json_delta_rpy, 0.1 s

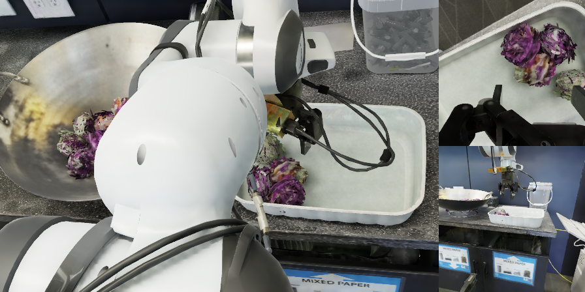R 697 -51 151, -6 0 -100, 45 89 -3, 79. Camera 158 -196 873, 56 29 -78, 20 -96 -21

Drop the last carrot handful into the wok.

{"arm": {"rotation": {"roll": -0.2, "pitch": 0.2, "yaw": 0.0}, "grip": 0.89}}
